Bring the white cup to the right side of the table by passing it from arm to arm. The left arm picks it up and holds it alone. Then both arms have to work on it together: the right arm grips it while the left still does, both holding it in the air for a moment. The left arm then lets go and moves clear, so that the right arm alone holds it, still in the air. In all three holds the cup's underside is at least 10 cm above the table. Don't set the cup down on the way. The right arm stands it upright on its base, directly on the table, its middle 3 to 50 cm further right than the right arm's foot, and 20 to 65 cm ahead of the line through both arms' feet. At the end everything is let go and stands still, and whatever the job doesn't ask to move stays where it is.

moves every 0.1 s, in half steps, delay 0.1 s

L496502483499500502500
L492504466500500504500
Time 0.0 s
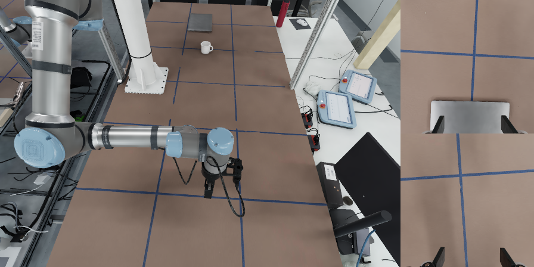C555 R507703333494600496486495401088 L540695741500600496498496400088

L484510424501500509500
L475514388501498513500
L466518347501498518500
L460522316502498522500
L456522295501498524500
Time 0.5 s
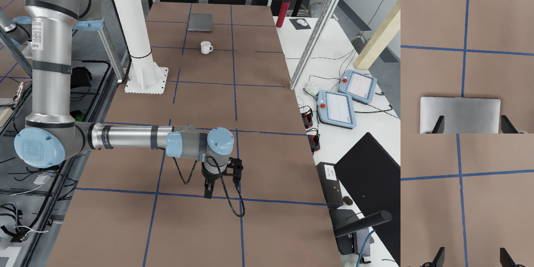C555 R507703333494600496486495401088 L536697727494600497499497400088

L454524283502498527500
L451524276502498527500
L449524275502498527500
L450524273502498527500
L450524273501498529500
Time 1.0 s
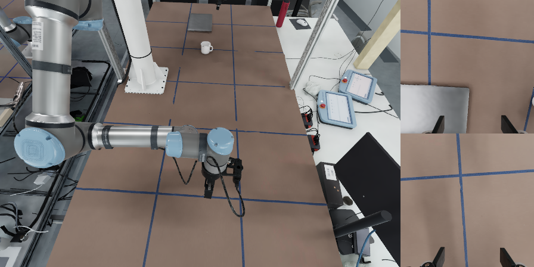C555 R507703333494600496486495401088 L530701694480598498501498400088

L450526273501498529500
L448526272501496529500
L448528272501496529500
L448530272501496529500
L449536279501498529500
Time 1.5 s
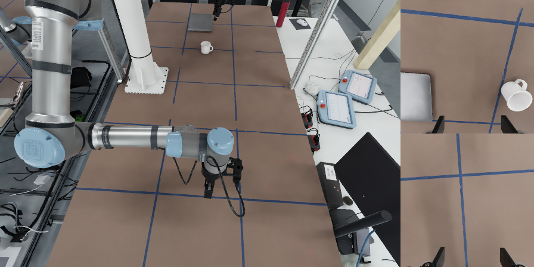C555 R507703333494600496486495401088 L523705661466594498503499400088

L452544289501498529500
L459556318500498526500
L464564346501498524500
L474564392501498518500
L483562428500498515500
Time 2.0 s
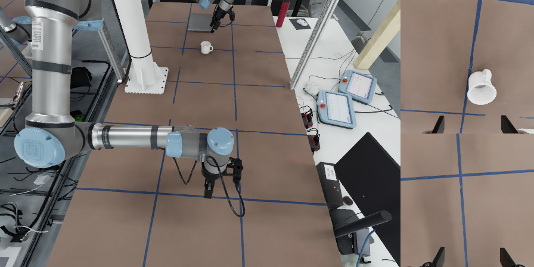C555 R507703333494600496486495401088 L517712633454589498504500400088

L489546459501498509500
L495530476
L496518488
L499508493
L498504495
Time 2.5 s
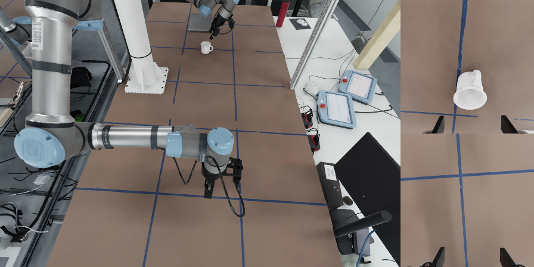C555 R507703333494600496486495401088 L515718628450587498505500400088

L500502496
hold
hold
hold
hold
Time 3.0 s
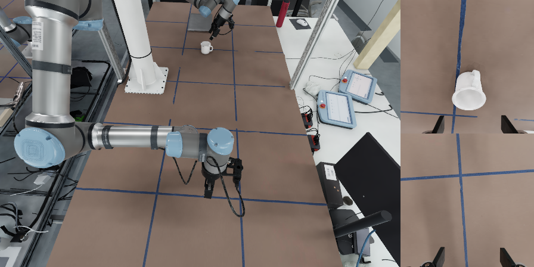C555 R507703333494600496486495401088 L515718628450587497505500400088

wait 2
L495512502
L492524503
L481550503
L472572506499502502500
L465580505
L461582505
L462574503
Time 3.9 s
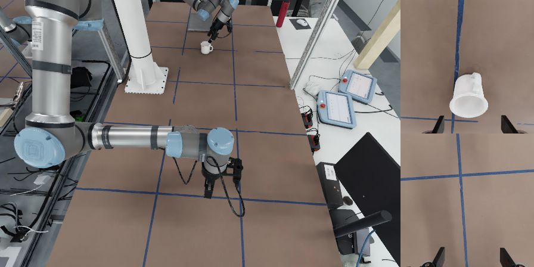C555 R507703333494600496486495401088 L512727628450586497504499400088

L464568504
L468558504
L471550503
L480536502
L486524503
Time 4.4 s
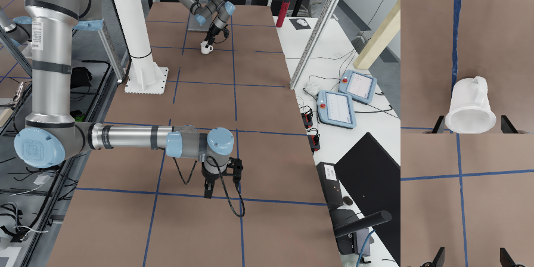C555 R507703333494600496486495401088 L507735628449586497504499400088

L492514503
L496508505
L498504504
L498502504
hold
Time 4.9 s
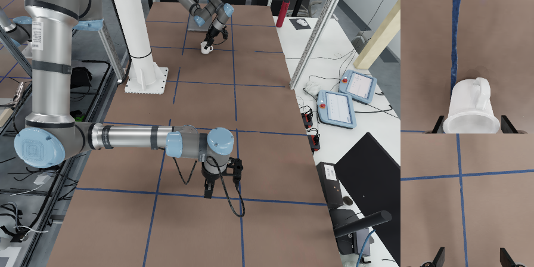C555 R507703333494600496486495401088 L506737628449586497504499400088

hold
hold
hold
hold
R500498515501498498500 L501498498500500500460
R502496531502494494500 L501498498500500500460
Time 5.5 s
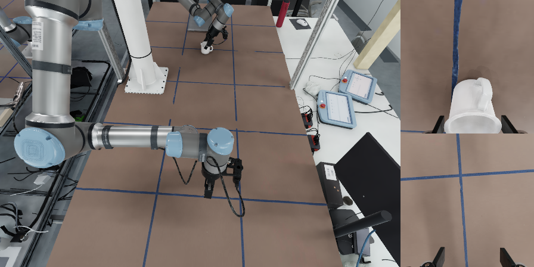C555 R507703333494600496486495401088 L506738628449586498504500400088

R504492569506488490500 L501498498500500500460
R505488602511482485500
R505484639515474480500 L501498498500500500460
R506480667517468475500 L501498498500500500460
R506476689518466473500 L503482499500500500460
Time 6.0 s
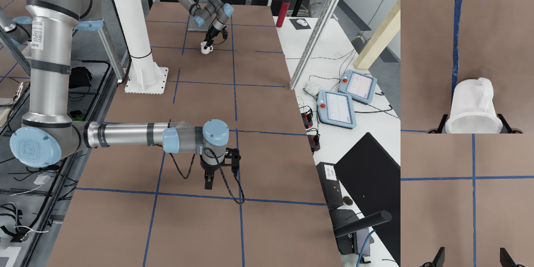C555 R508702344500600499493499400088 L506737628449586498504500400078

R505474700519464471500 L503466499500500500460
R505472706521462470500 L503426493501494498490
R504472708521462470500 L504392484501488498490
R503472710521462470500 L508356466500480500490
R503472710521462470500 L510330454500472500490
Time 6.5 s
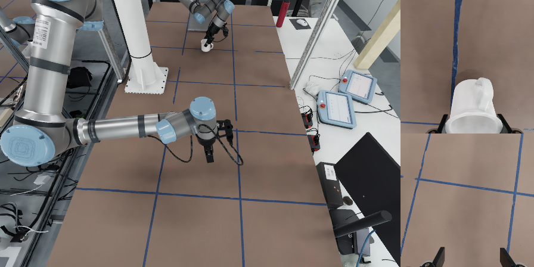C555 R510698376516598512515509402088 L506728627450586497507500400078

R503472710521462470500 L515326428500462500490
R505472710521462470500 L520330406500456500490
R505472710522462468500 L526358381500448500490
R503472710522462468500 L530384361500442500490
R505470710522462468500 L535422343500438500490
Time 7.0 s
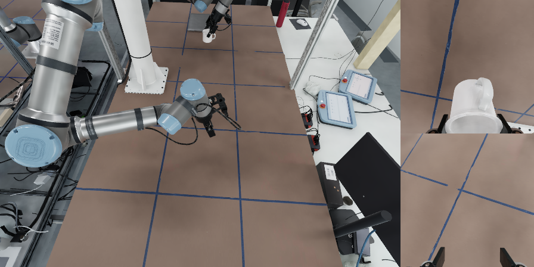C555 R511694407528593526536515408088 L509704613452587486528500404078

R505470710522462468500 L538450332500436500490
R505470710521462470500 L541472324500436500490
R505470710521462470500 L540488322500436500490
R505470710521462470500 L539496319499436502490
R505470710519462469500 L540498317499436502490
